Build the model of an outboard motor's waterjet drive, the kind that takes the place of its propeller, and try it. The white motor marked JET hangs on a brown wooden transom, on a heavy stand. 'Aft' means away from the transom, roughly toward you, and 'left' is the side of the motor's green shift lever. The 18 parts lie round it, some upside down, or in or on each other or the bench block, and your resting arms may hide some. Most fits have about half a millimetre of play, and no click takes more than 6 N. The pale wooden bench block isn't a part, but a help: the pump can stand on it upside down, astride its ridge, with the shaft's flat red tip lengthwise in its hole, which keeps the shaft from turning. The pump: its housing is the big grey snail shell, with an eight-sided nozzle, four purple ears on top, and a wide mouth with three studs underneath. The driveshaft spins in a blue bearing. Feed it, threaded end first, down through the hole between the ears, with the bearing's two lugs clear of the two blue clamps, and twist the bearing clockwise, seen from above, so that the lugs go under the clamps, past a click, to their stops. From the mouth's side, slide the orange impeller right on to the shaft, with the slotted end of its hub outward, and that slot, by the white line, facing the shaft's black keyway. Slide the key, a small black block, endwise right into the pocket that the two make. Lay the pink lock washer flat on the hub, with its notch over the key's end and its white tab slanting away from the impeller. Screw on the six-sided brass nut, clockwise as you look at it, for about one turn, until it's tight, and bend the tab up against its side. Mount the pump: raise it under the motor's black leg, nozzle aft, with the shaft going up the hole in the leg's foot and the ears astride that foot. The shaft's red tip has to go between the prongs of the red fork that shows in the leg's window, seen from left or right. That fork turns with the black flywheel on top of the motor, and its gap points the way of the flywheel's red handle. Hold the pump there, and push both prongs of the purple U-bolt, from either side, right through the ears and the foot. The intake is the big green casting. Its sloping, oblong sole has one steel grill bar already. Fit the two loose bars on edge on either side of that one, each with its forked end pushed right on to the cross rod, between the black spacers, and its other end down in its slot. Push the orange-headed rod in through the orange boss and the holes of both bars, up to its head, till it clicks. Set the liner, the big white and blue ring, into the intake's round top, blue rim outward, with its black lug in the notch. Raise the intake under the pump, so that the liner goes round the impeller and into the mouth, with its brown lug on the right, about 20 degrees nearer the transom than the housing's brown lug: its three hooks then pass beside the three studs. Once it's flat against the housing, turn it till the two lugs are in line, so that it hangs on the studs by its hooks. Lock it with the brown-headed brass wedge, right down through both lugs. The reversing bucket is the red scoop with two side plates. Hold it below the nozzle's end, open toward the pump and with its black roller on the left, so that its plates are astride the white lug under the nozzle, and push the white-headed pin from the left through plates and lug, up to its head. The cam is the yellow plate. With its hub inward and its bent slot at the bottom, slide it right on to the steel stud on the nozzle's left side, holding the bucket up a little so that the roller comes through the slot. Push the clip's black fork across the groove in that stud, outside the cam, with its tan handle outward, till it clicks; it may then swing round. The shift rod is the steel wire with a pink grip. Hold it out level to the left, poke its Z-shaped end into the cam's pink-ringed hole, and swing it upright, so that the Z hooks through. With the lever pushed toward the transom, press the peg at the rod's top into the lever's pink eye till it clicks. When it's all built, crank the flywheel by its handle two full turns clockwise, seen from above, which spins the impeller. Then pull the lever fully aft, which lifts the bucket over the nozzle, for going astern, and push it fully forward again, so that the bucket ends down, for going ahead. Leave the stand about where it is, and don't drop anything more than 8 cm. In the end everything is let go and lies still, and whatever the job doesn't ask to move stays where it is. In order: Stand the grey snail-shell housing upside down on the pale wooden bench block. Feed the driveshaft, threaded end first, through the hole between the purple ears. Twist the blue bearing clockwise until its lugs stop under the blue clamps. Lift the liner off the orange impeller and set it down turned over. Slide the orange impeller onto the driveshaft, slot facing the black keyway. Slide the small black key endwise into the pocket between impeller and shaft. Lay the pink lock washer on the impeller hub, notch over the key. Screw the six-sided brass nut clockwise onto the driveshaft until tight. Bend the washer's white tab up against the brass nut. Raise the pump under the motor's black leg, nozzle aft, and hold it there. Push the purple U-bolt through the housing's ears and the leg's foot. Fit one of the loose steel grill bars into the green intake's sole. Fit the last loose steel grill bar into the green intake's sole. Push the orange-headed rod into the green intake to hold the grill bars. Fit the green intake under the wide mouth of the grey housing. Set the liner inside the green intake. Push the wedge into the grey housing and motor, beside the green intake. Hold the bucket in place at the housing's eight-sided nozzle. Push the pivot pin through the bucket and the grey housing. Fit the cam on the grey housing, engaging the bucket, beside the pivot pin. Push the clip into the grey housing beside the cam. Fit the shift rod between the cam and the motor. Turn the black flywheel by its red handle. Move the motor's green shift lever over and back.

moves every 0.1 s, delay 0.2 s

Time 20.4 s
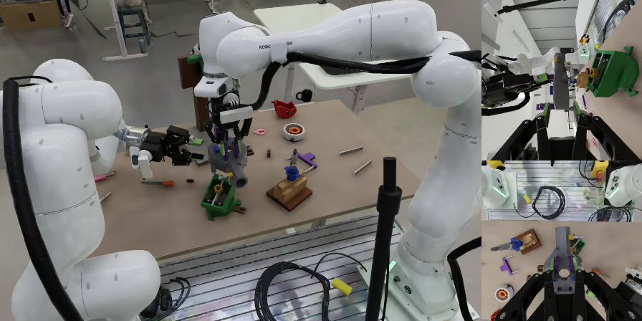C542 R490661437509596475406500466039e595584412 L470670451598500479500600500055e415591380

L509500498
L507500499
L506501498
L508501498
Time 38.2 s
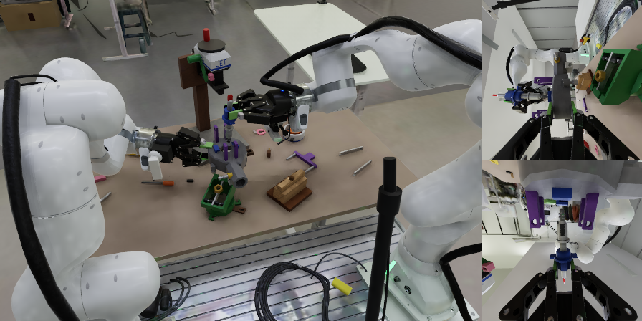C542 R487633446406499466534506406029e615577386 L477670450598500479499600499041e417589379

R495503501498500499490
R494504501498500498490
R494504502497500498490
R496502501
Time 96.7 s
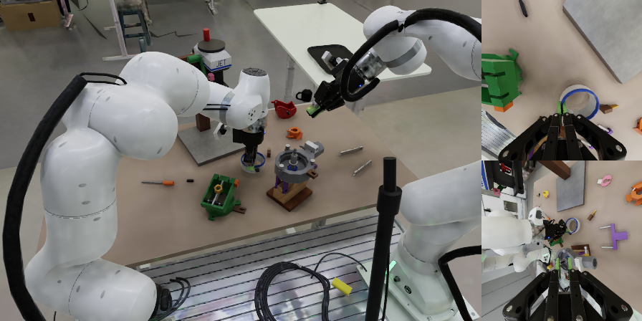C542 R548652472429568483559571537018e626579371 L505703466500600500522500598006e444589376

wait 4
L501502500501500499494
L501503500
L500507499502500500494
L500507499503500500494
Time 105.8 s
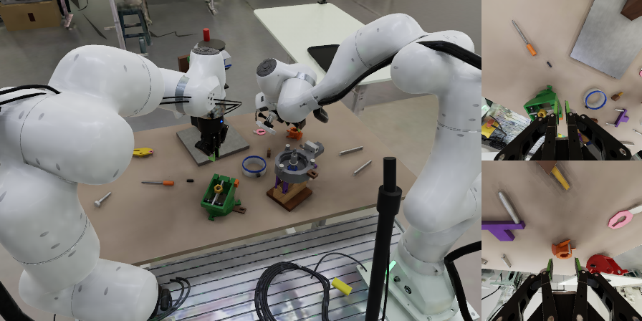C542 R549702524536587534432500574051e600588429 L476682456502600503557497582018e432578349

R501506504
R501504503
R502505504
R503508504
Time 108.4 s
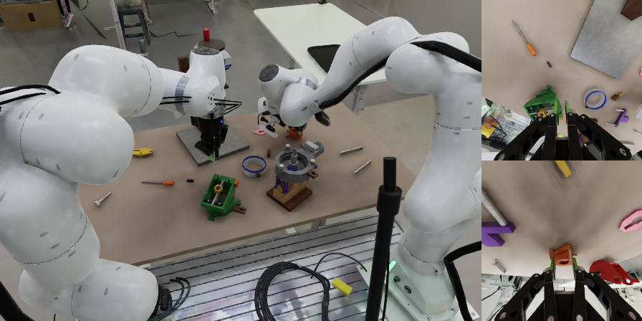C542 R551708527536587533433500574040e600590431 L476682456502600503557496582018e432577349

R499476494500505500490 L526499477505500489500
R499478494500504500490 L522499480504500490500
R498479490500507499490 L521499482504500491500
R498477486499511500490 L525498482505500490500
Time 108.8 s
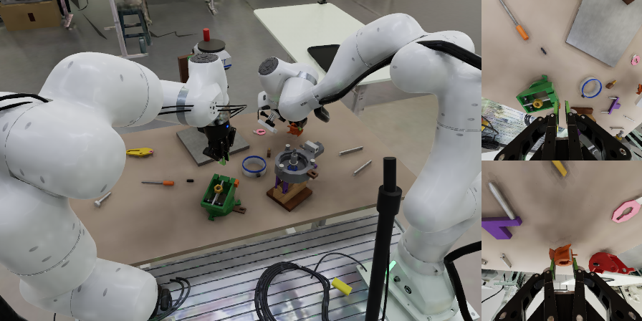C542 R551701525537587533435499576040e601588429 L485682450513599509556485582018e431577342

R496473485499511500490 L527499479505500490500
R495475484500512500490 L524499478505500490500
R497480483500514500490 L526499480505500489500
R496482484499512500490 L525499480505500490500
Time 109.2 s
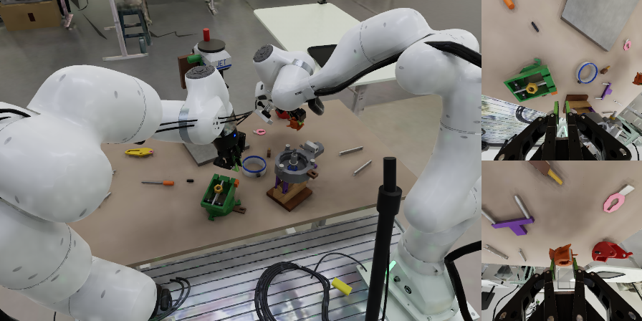C542 R550691520542587527447499585040e601587425 L495681443526595515553473580018e429576334

R496481484499512500490 L524499479505500490500
R497483483500514500490 L526498480505500489500
R496485484500513499490 L525499480505500490500
R496485484500512500490 L524499480505499490500
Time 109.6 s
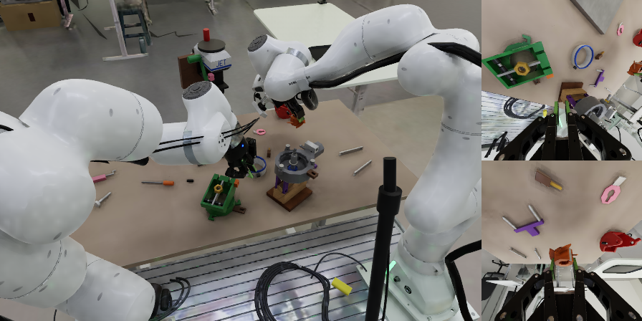C542 R549683513546587518464499593040e600586423 L506680435539589522548460578018e427576329

R496486483499513500490 L525497480505499489500
R496487484499512500490 L524499480505500490500
R495486482500513500490 L523500481505500490500
R494488481500515500490 L525498482505500489500
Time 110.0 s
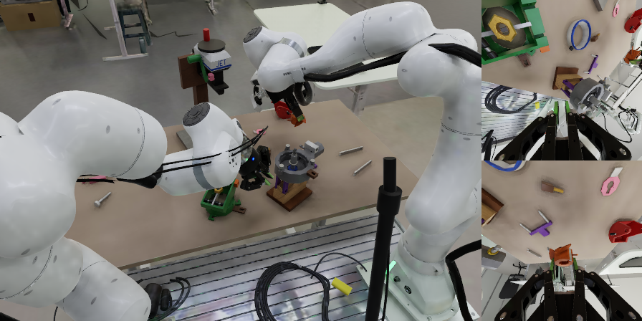C542 R548677507549587510482499598040e599586422 L518679427552581528541448575018e424576328

R496489484499512500490 L522499484505500491500
R495488483499514500490 L515500489504499494500
R495488478500518500490 L512498494502500495500
R494485475499519500490 L507499495501500497500
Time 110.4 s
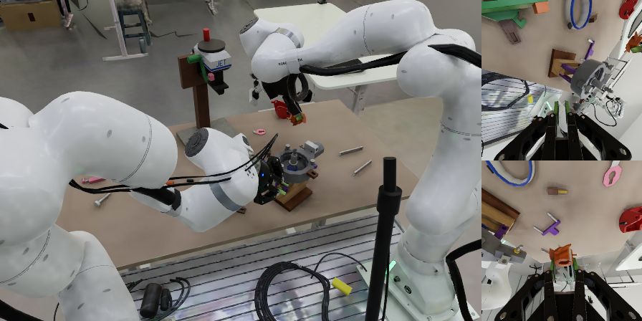C542 R547672499550587500501499600040e599586422 L527679420561572533533438571018e423576332

R493484475500518500490
R495486476500519500490 L498501501
R494487476500519500490
R494487476499519501490
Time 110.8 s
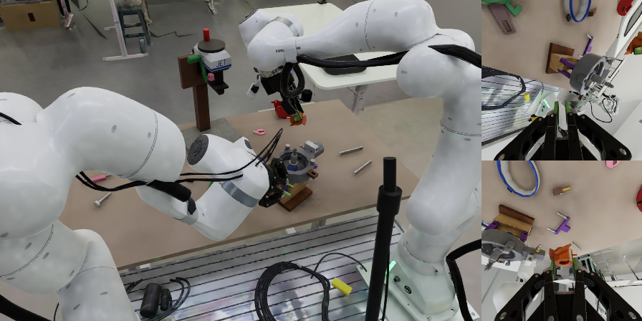C542 R545667490548587487528499596040e598586421 L530678418564569535531436570018e424576335

R494486475499519501490
R495486475500519500490
R494486475500519500490
R494488474499519500490
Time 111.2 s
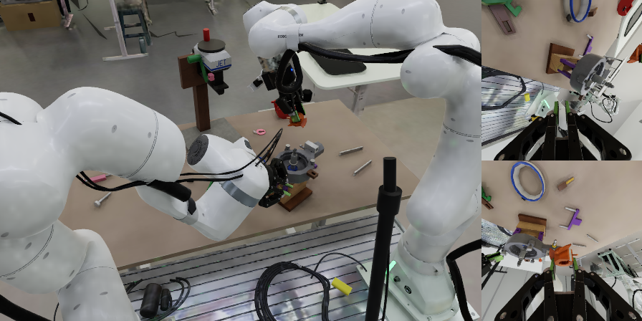C542 R543661480542587474554499584040e600585420 L530678418564569535531436570018e425576335

R495489474499519500490
R495489475500518500490
R494490475500518501490
R494491474500519501490
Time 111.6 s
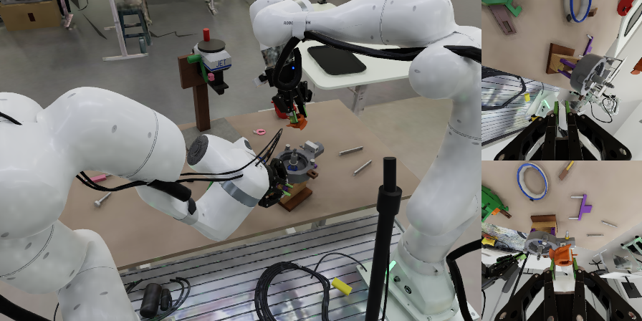C542 R541656469534587463575499566040e603582416 L530678418564569535531436570018e425576335

R495494475500519501490
R495497476500519501490
R494498476500519501490
R494501476500519501490
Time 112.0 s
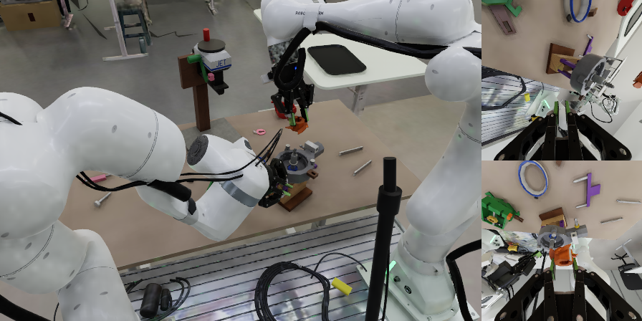C542 R539653459522587456590499543040e608580409 L530678418564569535531436570018e425576335

R495503478500517501490
R497504485500511501490
R497504489500509501490
R496504491499509500490
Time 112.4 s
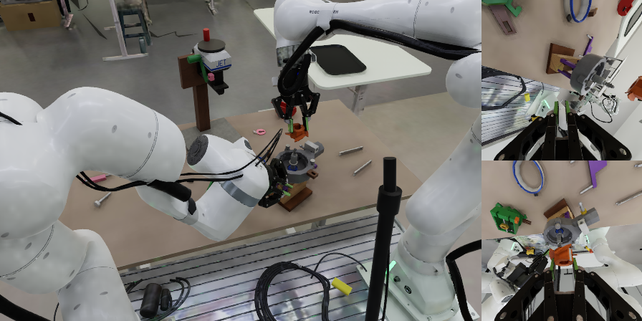C542 R538653450510587452598499520040e613578401 L530678418564569535531436570018e425576335

R497504490499508501490
R498503492500506501490
R498503493500505501490
R498502496
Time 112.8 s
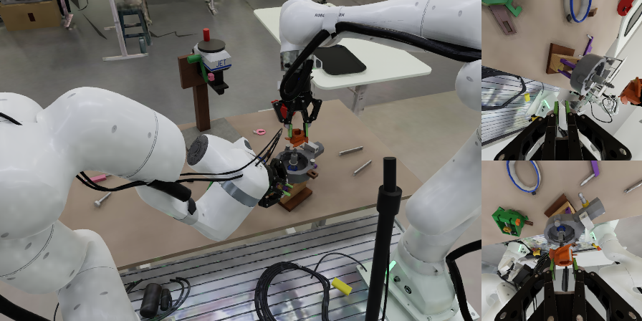C542 R537655446505587451600499508040e616577397 L530678418564569535531436570018e425576335

R497502496500503500490
R497502495500504500490
R497503493500505501490
R498502496500503501490
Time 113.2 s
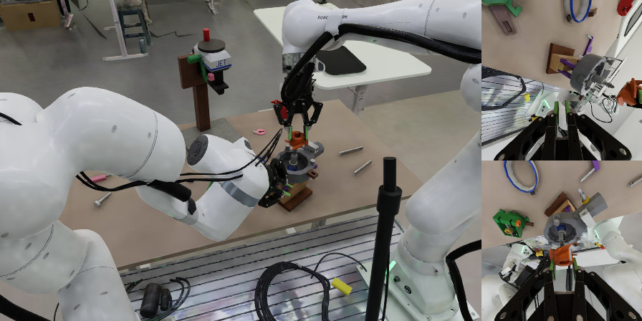C542 R536656444503587451600499503040e617577395 L530678418564569535531436570018e424576335

hold
hold
hold
hold
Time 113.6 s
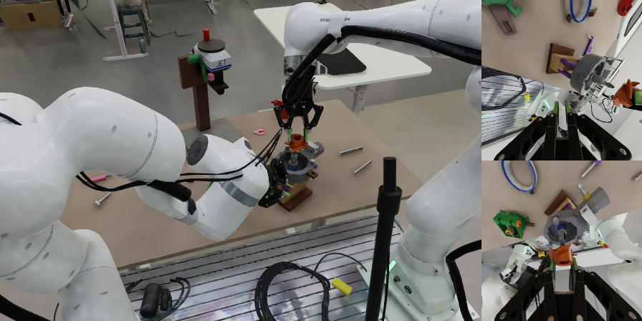C542 R536656443500587451600499500040e618577393 L530678418564569535531436570018e424576335

R499501500500499500490
R499503500
R500504501500498500490
R500504501
R500503501
hold
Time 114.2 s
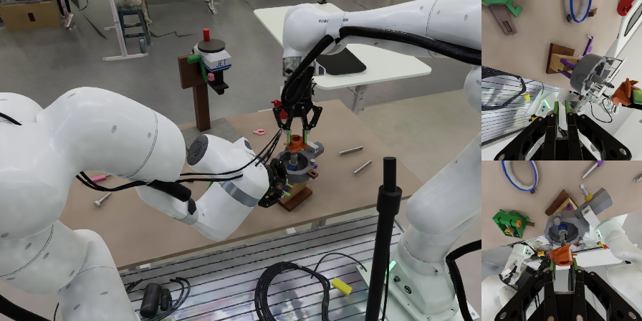C542 R536657443501587450600500501040e617577394 L530678418564569535531436570018e424576335

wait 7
R501501500
R501503500500499500490
R501505500
R500507500
R500507500
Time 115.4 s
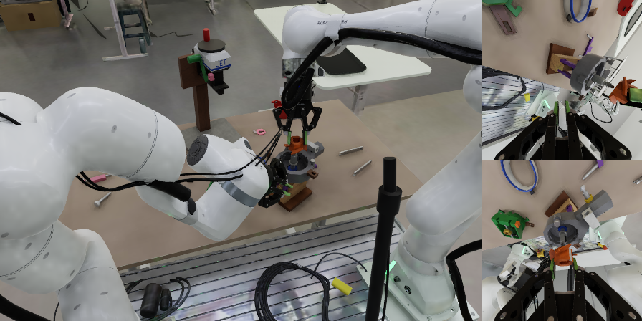C542 R536659443502587451600500503040e617577394 L530678418564569535531436570018e424576335

R500505500
R500504500
R499506500
R499506500
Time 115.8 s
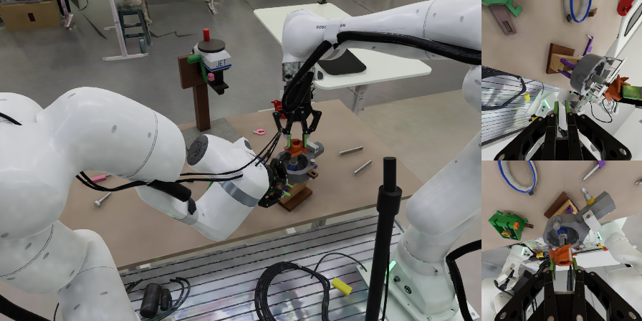C542 R536661443502587451600500503040e617577395 L530678418564569535531436570018e424576335

R499505500
R500503500
R500502500
hold
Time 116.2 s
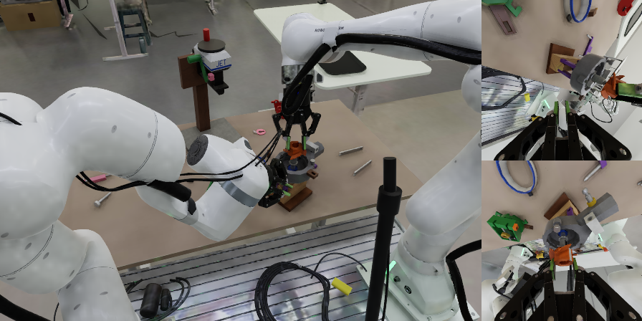C542 R536663443502587451600500503040e617577395 L530678418564569535531436570018e424576335

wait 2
R500500500
R500501501
R500503501
R500504501
R501506500
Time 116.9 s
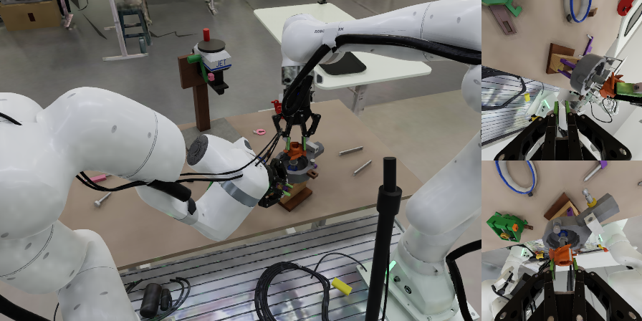C542 R536664443502587451600500503040e617577395 L530678418564569535531436570018e424576335

R501506500
R500507500
R500508500
R500509500
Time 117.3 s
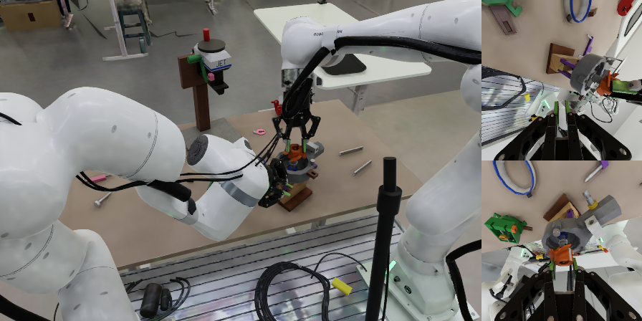C542 R536666443502587451600500503040e616577395 L530678418564569535531436570018e424576335

R500509501
R500506500
R500506500
R500506500
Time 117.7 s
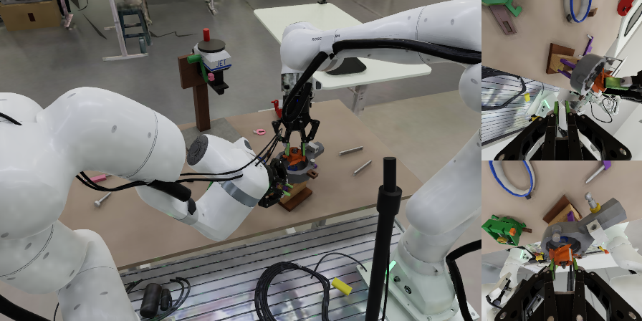C542 R536669443502587451600500503040e616577396 L530678418564569535531436570018e424576335

R500506500
R500504500
R500503500
hold
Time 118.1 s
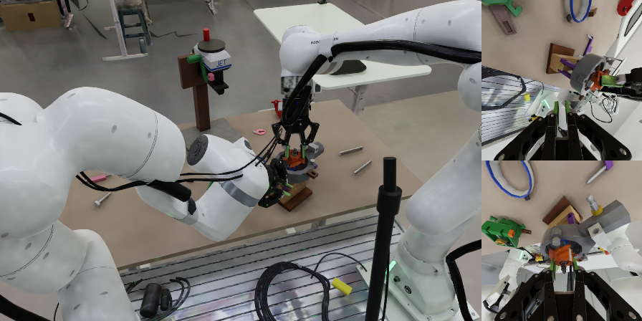C542 R536671443502587451600500503040e616577396 L530678418564569535531436570018e424576335

hold
hold
hold
R500500500500500500514
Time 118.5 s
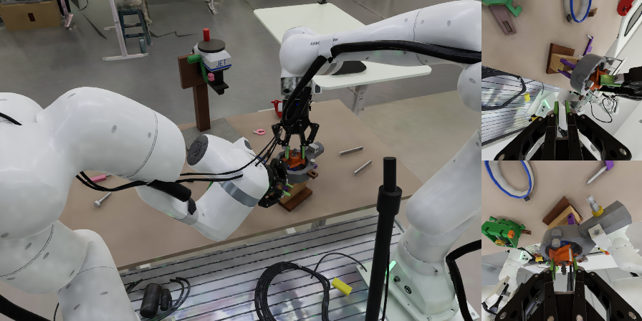C542 R536672443502587451600500503040e616577397 L530678418564569535531436570018e424576335

R500500500500500500510
R500500500500500500510
hold
hold
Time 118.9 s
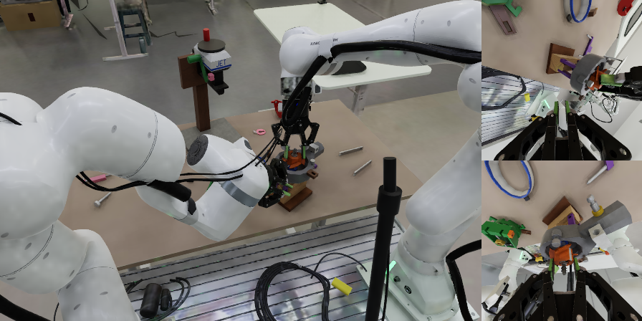C542 R536672443502587451600500503048e616577397 L530678418564569535531436570018e424576335

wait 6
R500497502
R500493504
R500484508
R500479511
R491473507501496501500
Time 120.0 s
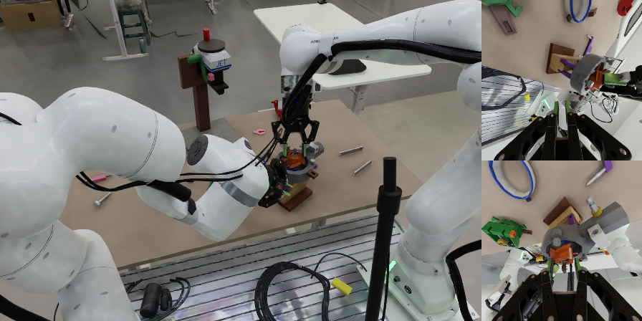C542 R536670444501587451600500503050e615577397 L530678418564569535531436570018e424576335

R483472501501493501500
R470470492503489502494
R464470489504487503494
R464475489504487503493
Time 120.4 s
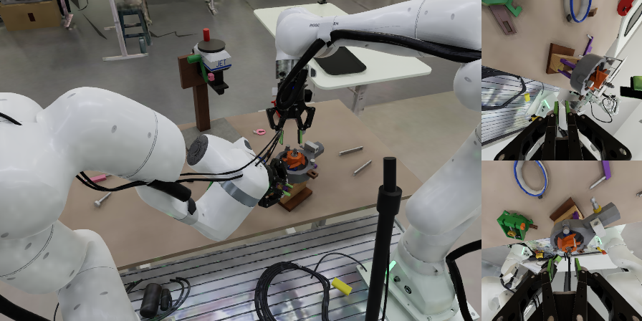C542 R530659446503588453599503510049e614577399 L530678418564569535531436570018e424576335

R470481492503488502500
R474486495502489502500
R471487495503488502500
R469487494504487502500
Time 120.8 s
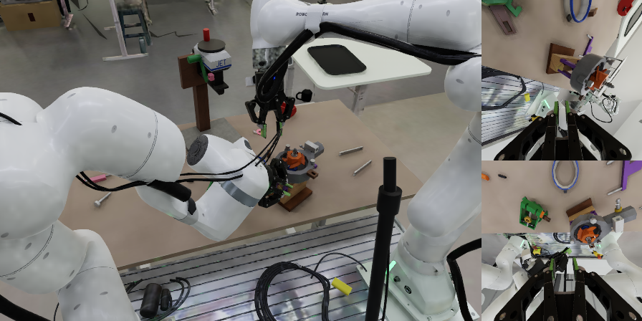C542 R516650441506591458596507529041e609578402 L530678418564569535531436570018e424576335

R473490496503489502500
R473495499503488502495
R470497500504486503495
R475498497504490502500
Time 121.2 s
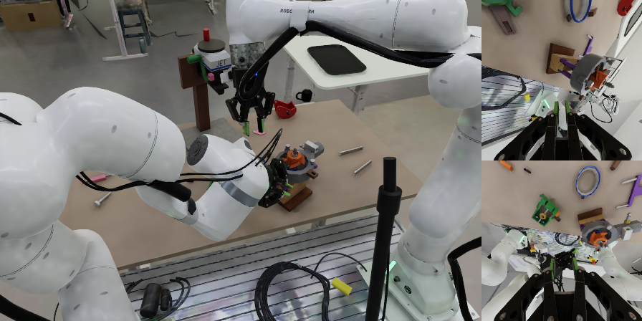C542 R504646439509593464589509545041e602581407 L530678418564569535531436570018e424576335

R475502500503489502500
R473505505504486503500
R475506502503490502500
R476510503503490502495
